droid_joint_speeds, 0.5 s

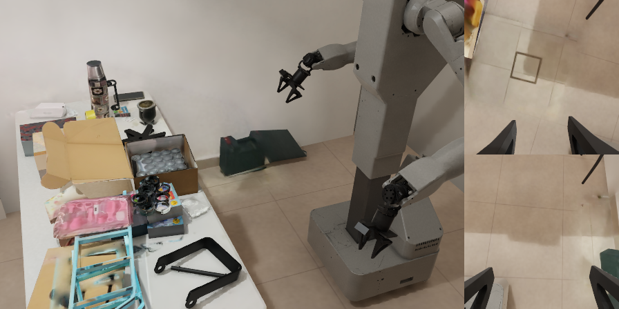R joints 44 -15 -17 126 -9 -45 9, 304 -385 210, 62 -6 -78, 4 -99 11, 89. L joints -16 50 8 -87 64 52 -14, 468 626 181, 39 12 -91, 29 -96 -1, 47. Torso joints -165. Base. Camera 1256 1555 1334, -28 -78 -56, -94 33 0

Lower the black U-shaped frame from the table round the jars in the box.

[0.00, 0.00, 0.00, 0.00, 0.00, 0.00, 0.00, 0.01, 0.00, 0.00, 0.00, 0.00, 0.00, 0.00, 0.00, 0.49, 0.000, 0.048, -0.015, 0.000]
